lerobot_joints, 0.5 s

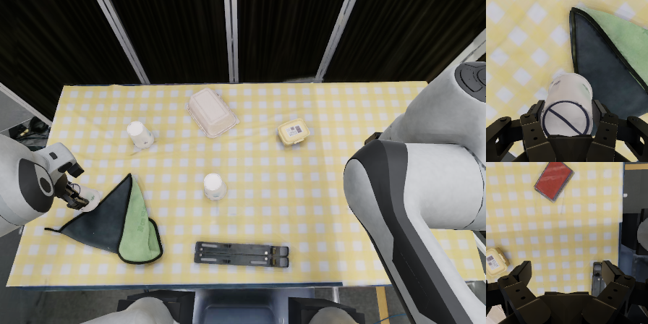R joints 1 -40 -1 -152 -1 112 46, 332 -254 315, -1 -1 -100, -100 0 1, 85. L joints 20 -3 14 -157 1 154 31, 331 474 102, 0 0 -100, -67 -74 0, 57. Camera 143 -7 879, 37 2 -93, 5 -100 0
{"right_j1.pos": 0.8, "right_j2.pos": -40.1, "right_j3.pos": -0.5, "right_j4.pos": -152.2, "right_j5.pos": -1.1, "right_j6.pos": 111.5, "right_j7.pos": 45.8, "right_grip.pos": 100, "left_j1.pos": 20.5, "left_j2.pos": -3.0, "left_j3.pos": 14.2, "left_j4.pos": -156.6, "left_j5.pos": 1.1, "left_j6.pos": 153.6, "left_j7.pos": 30.5, "left_grip.pos": 67}

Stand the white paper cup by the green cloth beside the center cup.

{"right_j1.pos": 0.8, "right_j2.pos": -40.1, "right_j3.pos": -0.5, "right_j4.pos": -152.2, "right_j5.pos": -1.1, "right_j6.pos": 111.5, "right_j7.pos": 45.8, "right_grip.pos": 100, "left_j1.pos": 20.2, "left_j2.pos": -3.3, "left_j3.pos": 13.8, "left_j4.pos": -156.5, "left_j5.pos": 1.5, "left_j6.pos": 153.0, "left_j7.pos": 28.1, "left_grip.pos": 67}
